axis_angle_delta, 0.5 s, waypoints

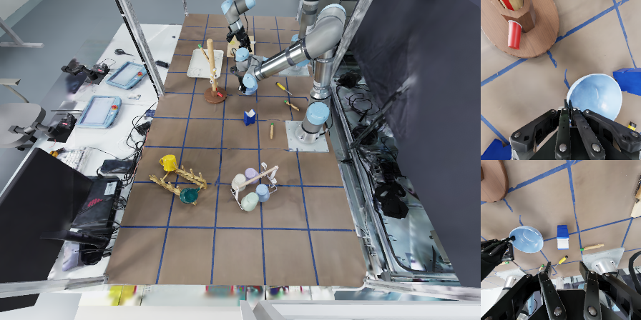R 381 -180 216, -48 14 -86, -28 -96 0, 64. L 409 31 68, -8 -16 -98, -50 -85 18, 3. Camera 447 1137 1015, -2 -49 -87, -100 -1 3

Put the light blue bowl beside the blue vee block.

right position: 0.0 0.0 0.1; rotation: -0.10 0.27 0.96 0.3; gripper: 6.4
left position: 0.0 0.0 -0.8; rotation: 0.49 0.47 0.74 0.3; gripper: 0.0
